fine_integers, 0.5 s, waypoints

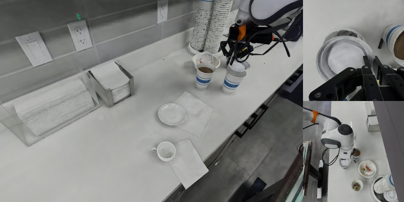R 529 -78 156, 1 -1 -100, 83 56 0, 11. Camera 271 598 574, 52 -44 -73, -64 -77 1
52931,-7811,15584,14671,27656,-33,1148

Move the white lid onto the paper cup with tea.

59079,-734,16318,10529,29672,32,0
